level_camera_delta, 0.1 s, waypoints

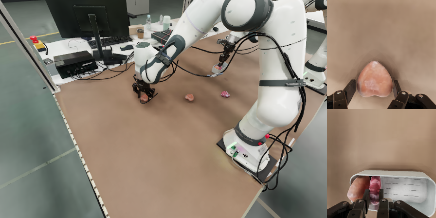R 520 606 1053, -17 97 -16, 73 23 64, 20. L -76 658 662, 0 100 0, 94 0 -34, 67. Camera 673, 6 75 66, 100 -8 0

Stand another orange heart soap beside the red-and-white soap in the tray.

R500504500500501501513 L500500500501500499459
